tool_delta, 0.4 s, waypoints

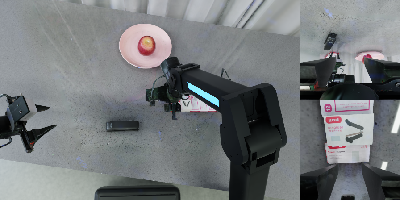R 123 701 235, -1 100 0, -2 0 -100, 40. L -271 565 136, 66 64 39, -51 1 86, 60. Camera 715, 6 94 33, 100 -6 0

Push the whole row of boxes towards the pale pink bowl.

R525499500501502500500 L500500500
